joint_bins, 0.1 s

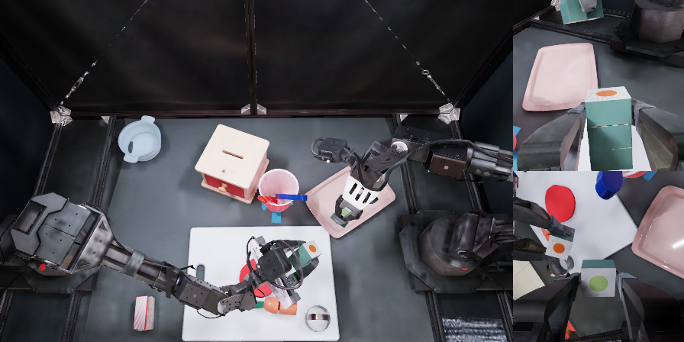R joints -25 -24 36 22 69 6, 40 -199 194, -27 29 -92, 75 -54 -39, 36. L joints -18 31 8 105 48 -128, -32 -123 135, 48 -83 -27, -87 -50 -1, 36. Camera -230 -25 937, 45 2 -89, 0 -100 -2

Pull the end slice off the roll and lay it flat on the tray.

122 131 125 124 133 110 2 128 128 128 128 128 128 2
